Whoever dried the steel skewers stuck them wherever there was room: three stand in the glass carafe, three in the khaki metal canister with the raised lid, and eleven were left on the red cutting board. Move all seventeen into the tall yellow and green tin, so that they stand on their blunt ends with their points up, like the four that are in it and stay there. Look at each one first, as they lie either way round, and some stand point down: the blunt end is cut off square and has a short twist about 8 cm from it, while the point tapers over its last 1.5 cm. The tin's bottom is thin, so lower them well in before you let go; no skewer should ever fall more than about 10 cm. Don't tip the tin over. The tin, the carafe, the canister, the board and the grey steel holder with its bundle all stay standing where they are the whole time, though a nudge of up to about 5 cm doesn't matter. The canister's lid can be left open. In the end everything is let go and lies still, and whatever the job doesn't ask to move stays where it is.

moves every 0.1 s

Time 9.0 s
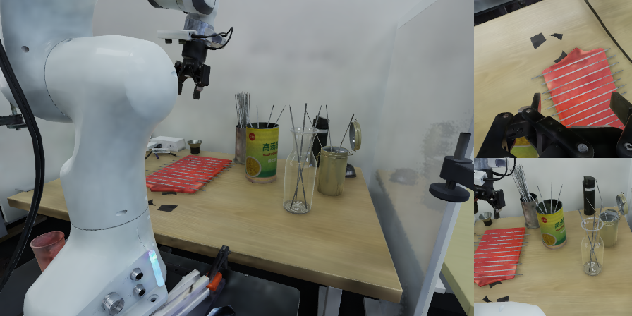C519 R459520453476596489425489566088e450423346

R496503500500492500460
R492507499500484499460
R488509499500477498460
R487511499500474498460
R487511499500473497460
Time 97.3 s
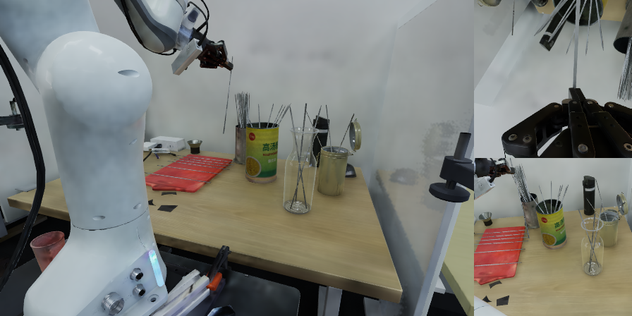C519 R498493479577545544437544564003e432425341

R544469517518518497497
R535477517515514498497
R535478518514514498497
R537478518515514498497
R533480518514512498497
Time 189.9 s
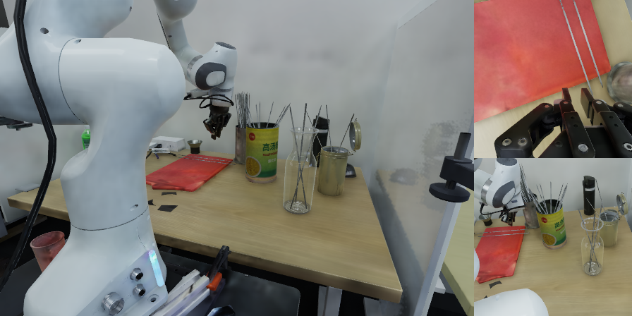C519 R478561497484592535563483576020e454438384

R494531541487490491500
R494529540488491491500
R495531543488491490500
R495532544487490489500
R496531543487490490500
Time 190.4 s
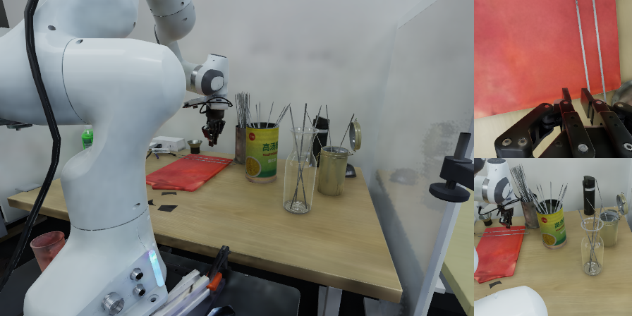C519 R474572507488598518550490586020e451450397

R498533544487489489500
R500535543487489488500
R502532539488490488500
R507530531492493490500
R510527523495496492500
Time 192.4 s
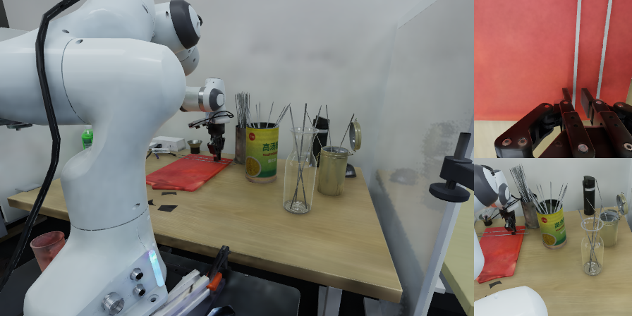C519 R478593520499600500536501593020e452477414

R502500503
R502501502
hold
hold
hold
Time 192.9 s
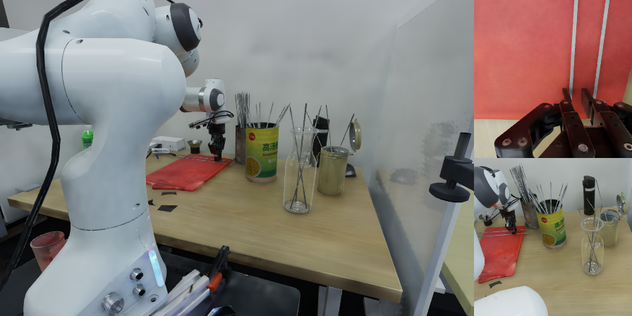C519 R478594521500600499536500593020e452479415

hold
R499499499
R499499499
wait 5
R499502498
R499505497
R499506497
R499508497
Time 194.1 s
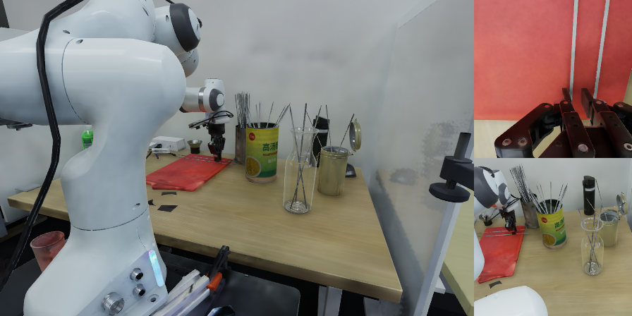C519 R478594520501600499536501593020e451479415

R499509498
R499508499
R499508500
R499506500
R498504501
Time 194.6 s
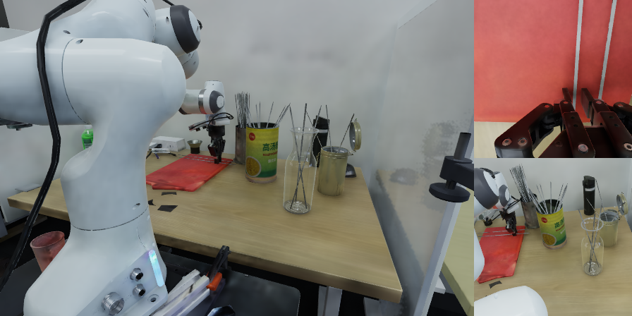C519 R478596520501600498536501593020e451480415

R498503502
R498503502
R498503502
R498503502
R498503502
R498503502
R499503501
R499503500
R499503499
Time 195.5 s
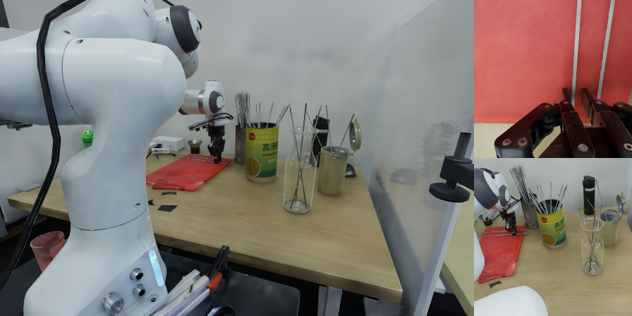C519 R478596520501600499536500593020e451480415

R499503499
R499503499
R499503498500501501480
R499503498500501501480
R498495498500500501483
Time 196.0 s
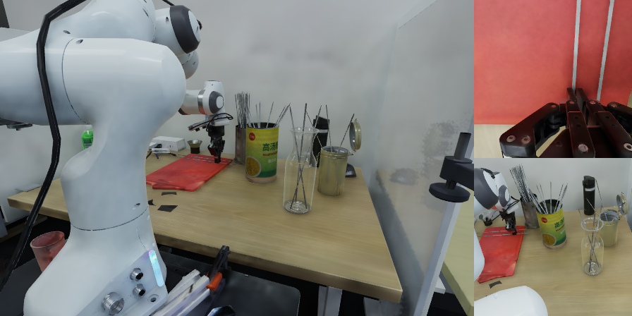C519 R478596520501600500536500593006e451480415

R497488499500500501492
R489474502
R480460506
R482461505
R488468501
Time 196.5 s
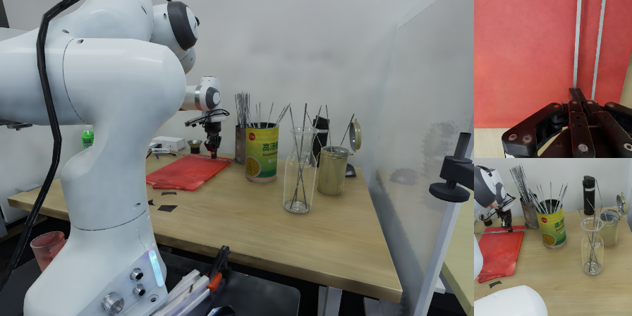C519 R473591523500600502536498593003e450478414

R496478497
R502486494
R504488493497500500498
R504488493497500500498
R504488495
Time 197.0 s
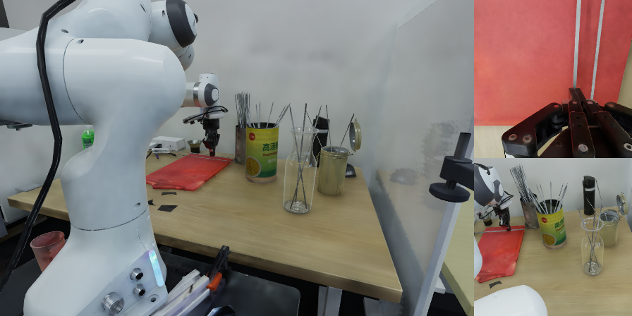C519 R472588523500600501536499593003e449476414

R503490497
R502494498
R501498499
hold
R500503500
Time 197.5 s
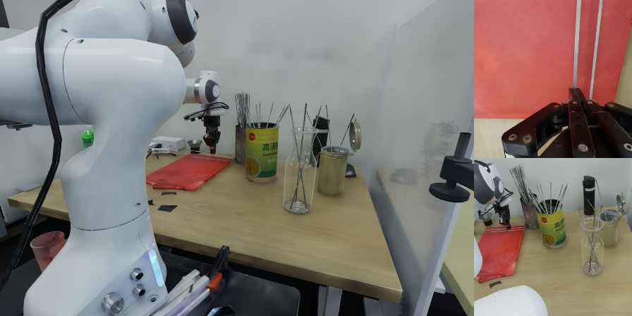C519 R473586522500600500536500593003e449474413

R500502500
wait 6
R501479495501497494497
R503456489501494488497
R503435483502492484497
R501421477502491483497
R500418472502491483497
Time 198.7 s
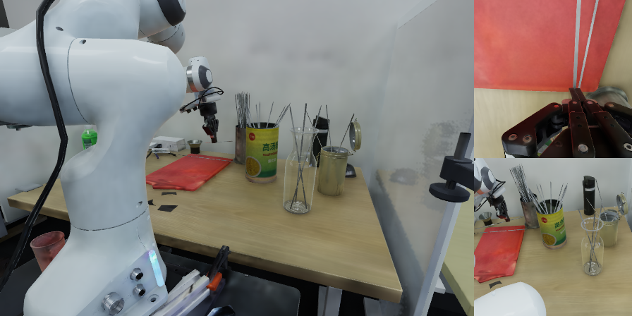C519 R475569520517598501527494596003e444464407

R501420469502491483497
R502423467502491483497
R503426467501491483497
R503427467501490483497
R503427468501490484497
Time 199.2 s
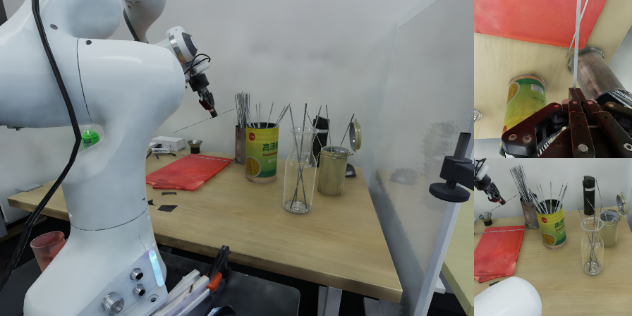C519 R478539512541591507512487598003e438446393

R506426468501490483497
R509426469501490482497
R514427470501489481497
R518430471501488481497
R524434472501488480497
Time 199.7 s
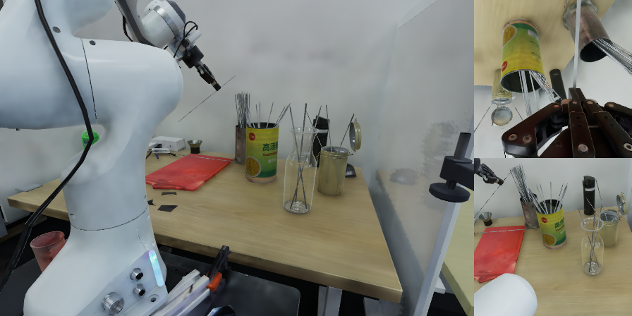C519 R484511504563576515493485599003e439434377

R528438473501488480497
R535443474502487480497
R541446476502487480497
R541456478502489483497
R539465482501490486497
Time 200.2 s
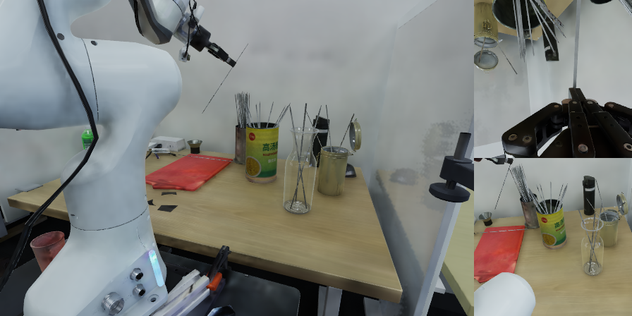C519 R500490496580555526476489596003e448427363

R537472486501490488497
R525481492501492492497
R527485495502492492497
R532485497502492492497
R539484497502491490497
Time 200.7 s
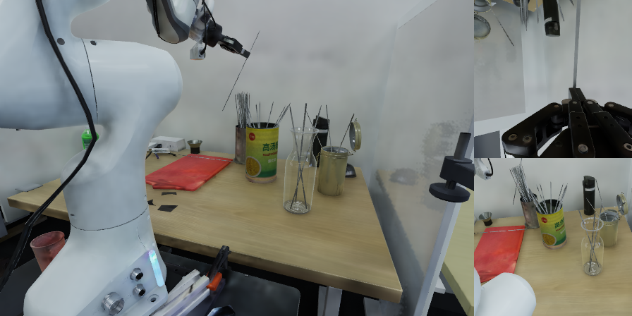C519 R513483492584542533466494594003e454425355

R532487498502493493497
R534490497502493492497
R536491498502492491497
R541492499501491489497
R532494499501493493497
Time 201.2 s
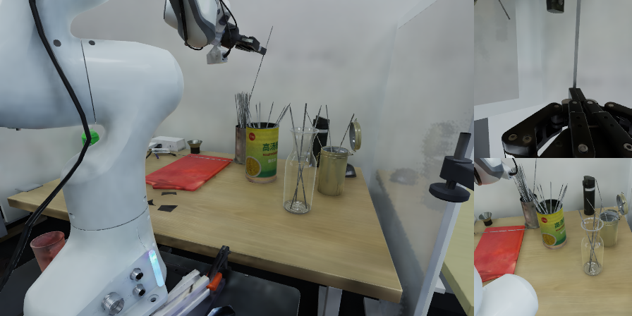C519 R527481491586530540458498591003e457425353

R526508498501494494497
R519520498501495495497
R517528498501495495497
R510536499501497497497
R504540501
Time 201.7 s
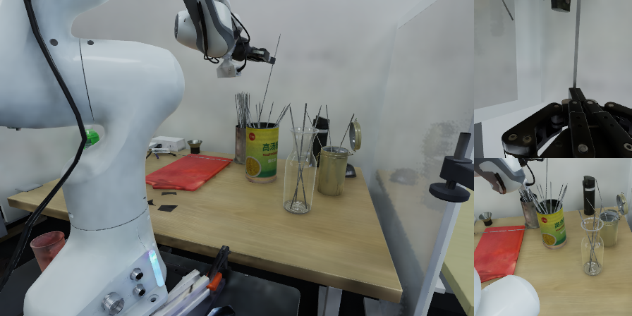C519 R534491487586525545454500589003e458425354

R498543502
R498531505
R497531505
R496532505
R495538504
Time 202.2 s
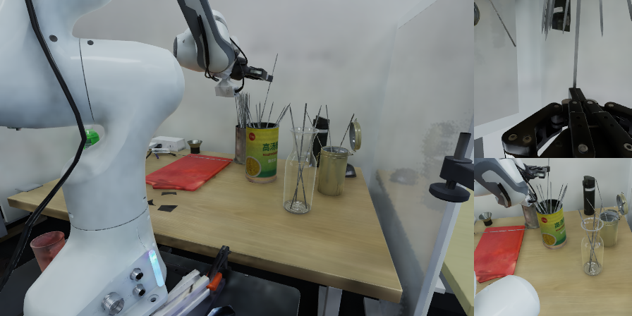C519 R532506486585525545453500588003e455426361

R497530504
R497532504
R498533503
R497536503
R499530503
